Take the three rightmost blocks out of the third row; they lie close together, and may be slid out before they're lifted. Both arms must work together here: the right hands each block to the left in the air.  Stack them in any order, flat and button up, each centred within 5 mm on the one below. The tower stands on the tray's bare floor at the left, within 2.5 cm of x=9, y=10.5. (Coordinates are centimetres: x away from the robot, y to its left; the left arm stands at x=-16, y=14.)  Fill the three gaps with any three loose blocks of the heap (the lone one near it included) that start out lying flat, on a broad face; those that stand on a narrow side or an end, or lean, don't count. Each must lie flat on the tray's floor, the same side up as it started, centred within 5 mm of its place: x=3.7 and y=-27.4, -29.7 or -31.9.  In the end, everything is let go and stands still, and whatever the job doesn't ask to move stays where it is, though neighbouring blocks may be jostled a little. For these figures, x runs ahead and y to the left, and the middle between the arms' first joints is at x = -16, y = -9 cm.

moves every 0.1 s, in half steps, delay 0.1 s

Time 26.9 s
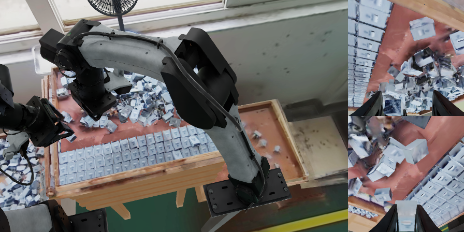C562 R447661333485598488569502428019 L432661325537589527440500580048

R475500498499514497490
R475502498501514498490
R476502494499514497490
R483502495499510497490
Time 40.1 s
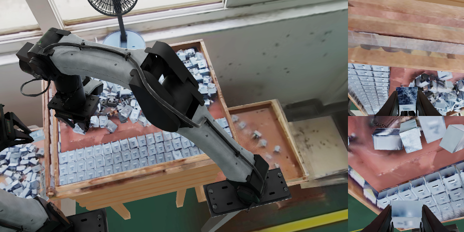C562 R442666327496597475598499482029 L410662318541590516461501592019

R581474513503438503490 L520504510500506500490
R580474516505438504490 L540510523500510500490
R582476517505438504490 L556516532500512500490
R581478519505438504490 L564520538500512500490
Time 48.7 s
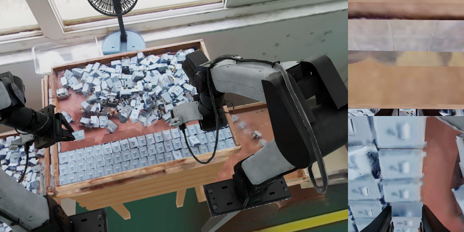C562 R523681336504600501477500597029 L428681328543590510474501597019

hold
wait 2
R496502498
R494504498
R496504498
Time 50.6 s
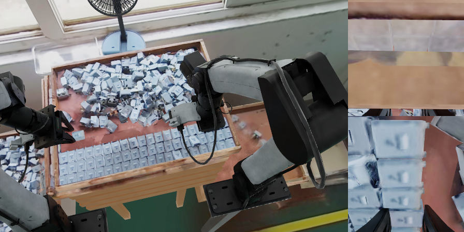C562 R521681336503600500477501597033 L429681327543590509475502597033

R511452500503516503500 L487450499
R509462499506530507495 L491432496504486502505
R510470502507542509495 L497422492504472500505
R507478503508550512494 L506414485503460497513
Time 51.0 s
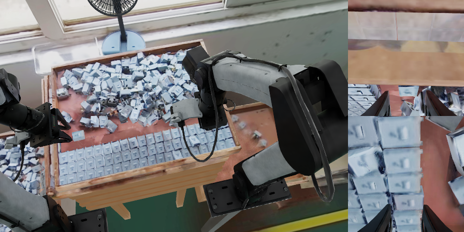C562 R522676336501600502487498599029 L427675327543590512471501596037

R507484503508554512500 L512416481500452496510
R509488499507556514495 L518428477497448492506
R508488501507558514500 L522438474495446491500
R507488505509558515495 L529466488493460491500
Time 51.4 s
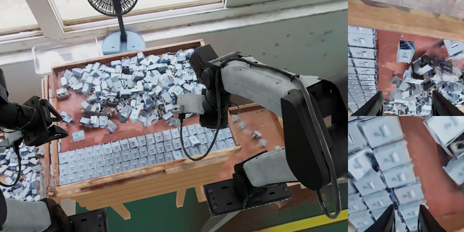C562 R524675335497600504513496599023 L429662325539589525451497587047

R505488509511558515500 L534490501494472493500
R504488510513558516495 L528504505493484495500
R505488513513560514500 L513502505497488497500
R505488515513560514495 L498494510502490501500
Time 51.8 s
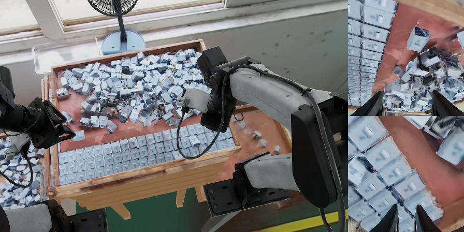C562 R525674335493599509539494592017 L433662324540588525443503582047

R505488515513560514500 L496494509504494502500
R507488514513560516495 L497494507504494502500
R506486516515560517500 L498494506
R506488516515560515500 L498494506
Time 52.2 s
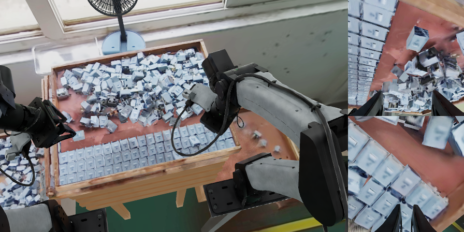C562 R526674334491599514563495578011 L433662325539588526441503581047

R504488517515558515500 L498494504
R506490518513560514489 L498494504
R507490520515560515489 L498494504
R507490520516560513500 L498494504
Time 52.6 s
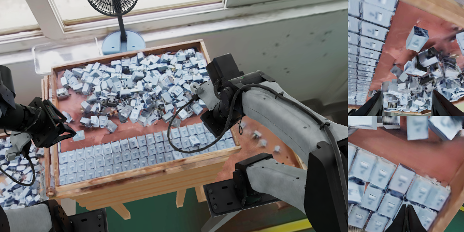C562 R527673334489597520582498558000 L433662325539588526441503581047

R507490520516560513500 L498494504
R510492522517558511500 L498494504
R511496520518554510500 L499494502
R509500521517538507500
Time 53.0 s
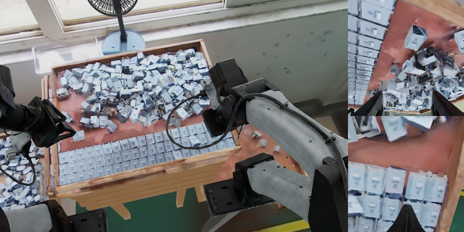C562 R528674333490596525594501534000 L433661326539588528440501580047

R506504522514524504500
R505504524514514502500
R503506523513508501500
R503508523513506499500
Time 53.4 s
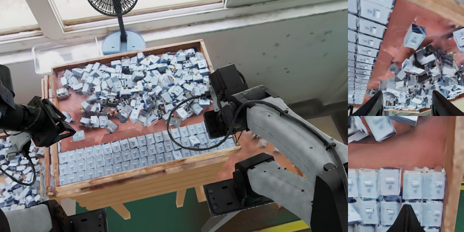C562 R529676333490596527597503526000 L433661326539588528440501580047

R503504525513504499500
R503498525513504499500
R503492525513504499500
R503490525513504499500
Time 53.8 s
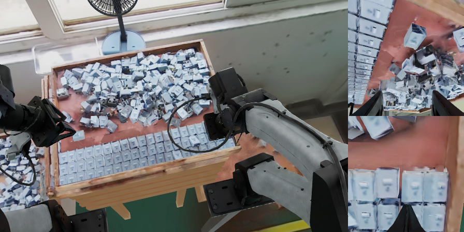C562 R529678333490596527597503525000 L433661326538588528440501580047

R503492523512504498500
R504492521512504498500
R504492521512504498500
R504492521512504498500
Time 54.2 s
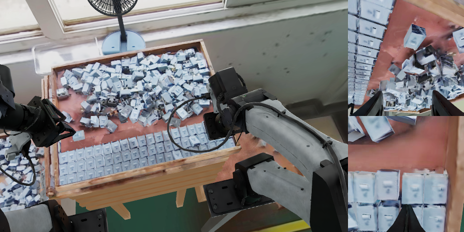C562 R528678333490596528597503525000 L433661325538588528440501580047

R504492521512504498500
R504492521512502498500
R505492519512502498500
R505490519512502498500
R505490519512504498500
R504490521512502498500
R504490521512502498500
R504490521512502498500
R502490520512502498500
R502490520512502498500
R503490519509502499500
R504492517509502499500
R502492516509502499500
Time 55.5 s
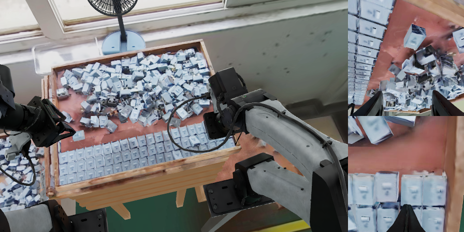C562 R529678334490595529597502525000 L433661325538588528440501580047

R502492516509502499500
R503492514509502499500
R503492514507502499500
R503492514507502499500
R503492514507502499500
R503492514507502499500
R503492514507502499500
R503492514507502499500
R501492513507502499500
R500492511506502500500
R501494509
R499494508
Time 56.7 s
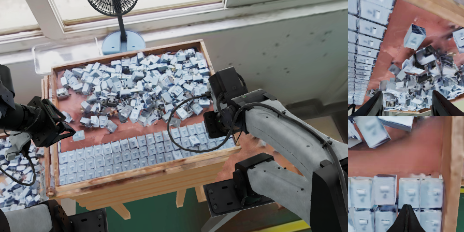C562 R529678335491595531597501524000 L433661325538588528440501580047

R500494506
R500494506
R500496506
R501500507
R503504508
R504508506
R501512503
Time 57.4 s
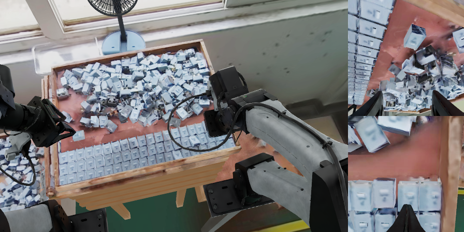C562 R529678336491594533597501523000 L433661325538588528440501580047

R501514498
R500514500
R499512502
R499512502
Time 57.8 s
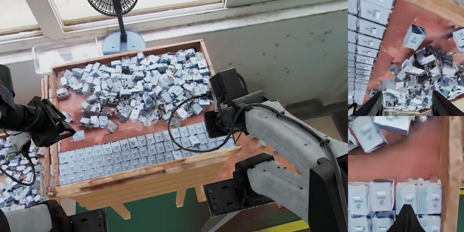C562 R529679336491594532597501523000 L433661325538588528440501580047

R500510506
R499506508
R499506508
R498506510
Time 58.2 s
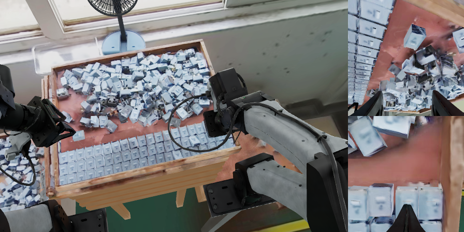C562 R529680337491594533597501523000 L433661325538588528440501580047

R498506510
R497504512
R497504512
R498506510
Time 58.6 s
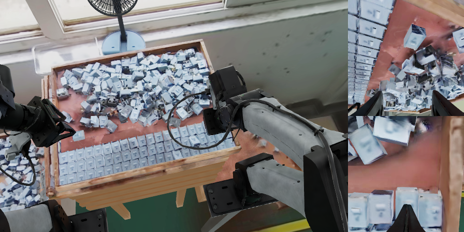C562 R528680339491594534597501523000 L433661325538588528440501580047

R498506504
R500506500
R500494500490498498500
R500482500483498495500
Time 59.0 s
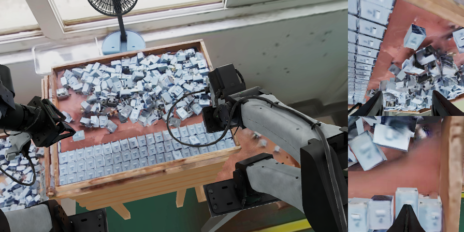C562 R528680340491594533597501523000 L433661325538588528440501580047

R498472504474498494514
R497464503470498494506
R497470503460498492511
R499480497448498489505
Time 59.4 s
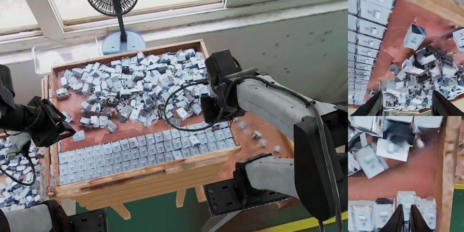C562 R527675344495597522597500523007 L433661325538588528440501580047

R498486495442498489519
R499486491437498489513
R500492485443496491515
R501498481449498492509
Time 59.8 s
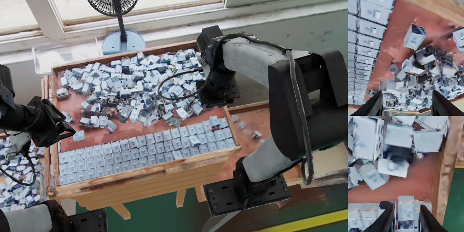C562 R526673349502600498597499523029 L433661325538588528440501580047

R505500472461498494505
R506504470473498497500
R505506474483498499500
R502510479487498501500
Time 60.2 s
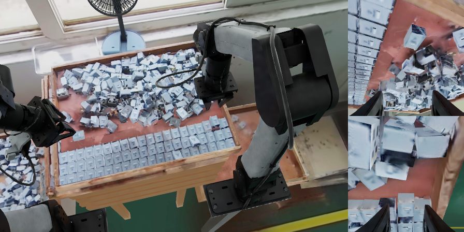C562 R526674348504599487597499523034 L433661325538588528440501580047

R501516481487498501500
R501516483488500502500
R501512483490500502500
R501508483491500501500
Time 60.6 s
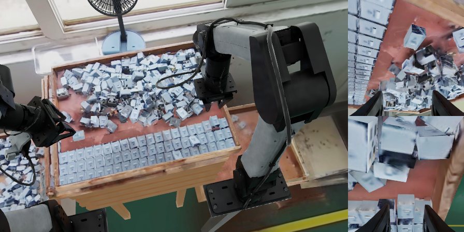C562 R526676348505599486597499524034 L433661325538588528440501580047

R503506484491500501500
R503506484491500501500
R503506484491500501500
R503506484491500501500
R501506481491500501500
R501506481488500502500
R503504484491500501500
R502502486491500501500
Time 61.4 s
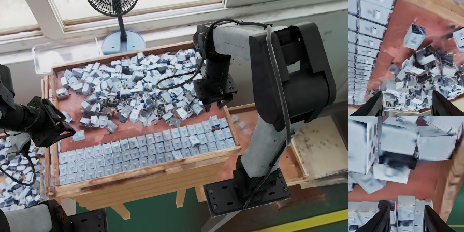C562 R526676348504599485597499524034 L433661325538588528440501580047

R502502486493500501500
R502502486493500501500
R502502486493500501500
R502502486493500501500
R502500486493500501500
R503500488494498500500
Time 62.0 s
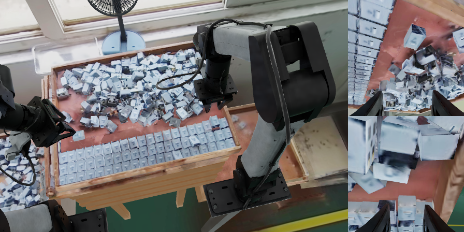C562 R526677348504599484597500523034 L433661325538588528440501580048

R502500490494498500500
R502500490494498500500
R502500490
R502500490
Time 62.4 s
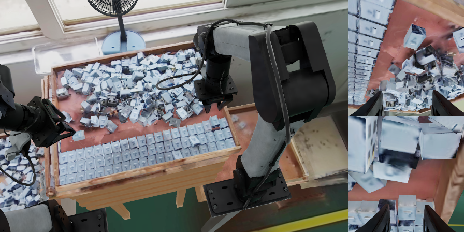C562 R526677347504599484597500524034 L433661325538588528440501580048

R502498490
R502498490
R502498490
R502500490
R501500492
R503500493
R502500494
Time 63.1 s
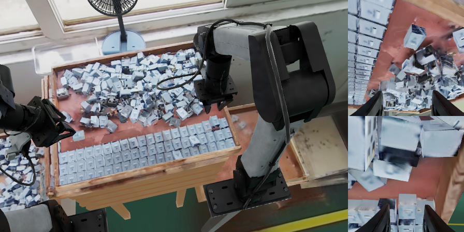C562 R526677347504598483597500524034 L433661325538588528440501580048

R502500494
R500498494
R500498494
R500500494
R500500496
R500500496
R500500496
R500500496
R500498496
R502498496
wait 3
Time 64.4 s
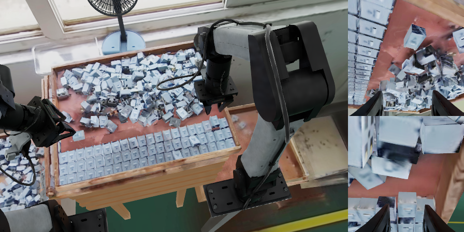C562 R527677346504598482597500524034 L433661325538588528440501580048

R501506498
R502512496500502500500
R502512496
R502516496
R500518500502504501500
R499518502
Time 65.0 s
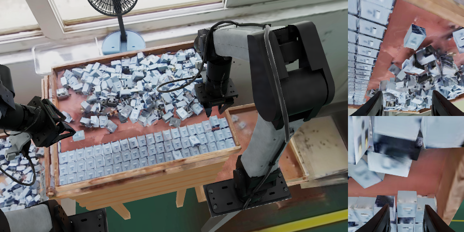C562 R527678345504598480597501524034 L433661325538588528440501580048

R501520503
R501520503
R501520503502504501500
R498514504
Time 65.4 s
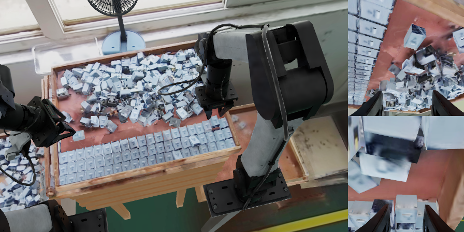C562 R528681344504598480597501524034 L433661325538588528440501580048

R498510506
R498506506
R498504506
R498504504
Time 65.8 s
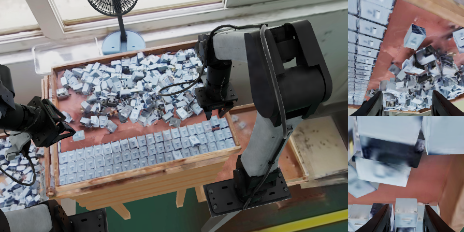C562 R527681344504598480597501523034 L433661325538588528440501580048

R498504504
R500504504
R500504504
R498504504
R498504504
R498504504
R498504504
R498504504
R498504504
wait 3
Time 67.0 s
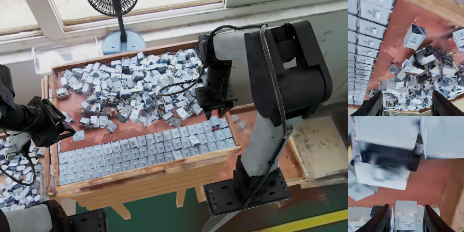C562 R527682345504598480597501523034 L433661325538588528440501580048

hold
hold
R500500500500500500476
R500500500500500500476
R501500498500500500487
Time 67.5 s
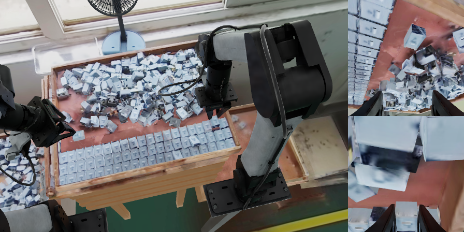C562 R527682345504598481598501522019 L433661325538588528440501580048

R500500500500500500492
R501500498500500500492
R501500498500500500492
R499474502
R498446504
R490422502
R481404505502502501490
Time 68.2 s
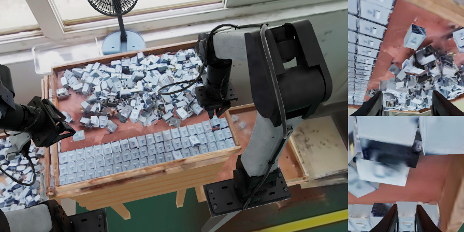C562 R527678345504598480598501522019 L433661325538588528440501580048

R456416490502516501490
R435436475498526499490
R431458467496530498490
R426466469496536498490
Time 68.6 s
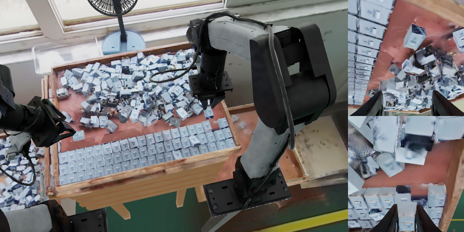C562 R519670344502598481599501515019 L433661325538588528440501580048

R421470476500542500490
R416472478502542501490
R411474480502542501490
R409476484502544501490
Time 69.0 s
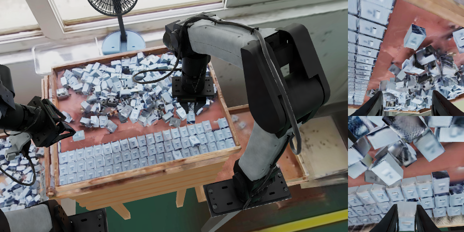C562 R507667340499598480600500497019 L433661325538588528440501580048

R404478486500544500490
R430486490500534500490
R430486492500532500490
R424484494502532501490
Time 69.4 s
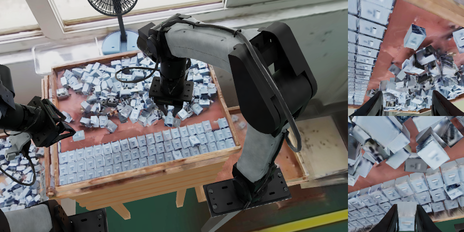C562 R495666337496598480598500481019 L433661325538588528440501580048

R406482495504534502490
R426484495504526502490
R427486498504532502490
R422486500502540501490
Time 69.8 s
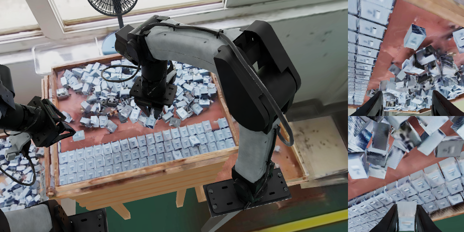C562 R484665336494598481595500468019 L433661325538588528440501580048

R422486500504536502490
R414484498503538503490
R412484498503542503490
R417484502503540503490
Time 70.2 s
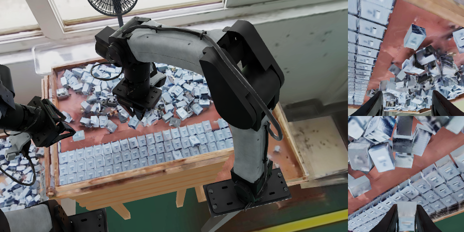C562 R472664335491598482587500451019 L433661325538588528440501580048

R412484502504540502490
R411484500502542501490
R413484500502540501490
R442488497503530499490
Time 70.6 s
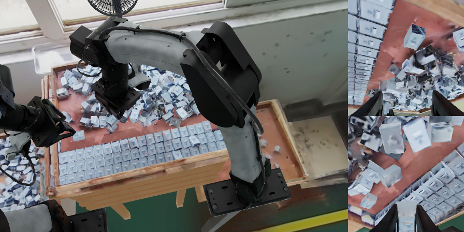C562 R458662335486598485577501436019 L433661325538588528440501580048

R455488498501526498490
R461488501501522498490
R456488501503520499490
R462490497503516497490
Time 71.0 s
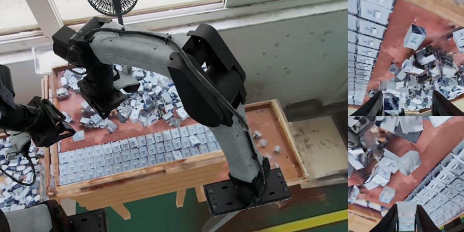C562 R451662335483598486568501427019 L433661325538588528440501580048

R470492494503512497490
R477492497503510497490
R481492499504510495490
R480494500504508495490
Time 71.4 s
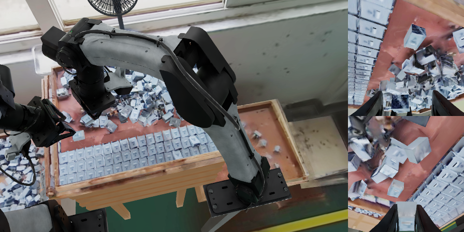C562 R447661334483598486564501423019 L433661325538588528440501580048

R480494500504508495490
R483494499503506497490
R490494498503504497490
R494494498
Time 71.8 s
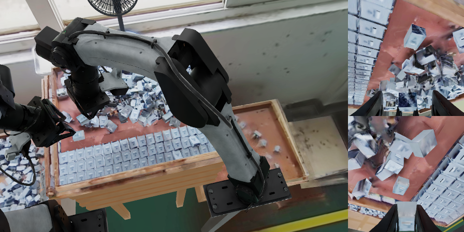C562 R444661335483598487561500420019 L433661325538588528440501580048

R496494498
R496494498
R496494498505498498490
R496494498505498498490
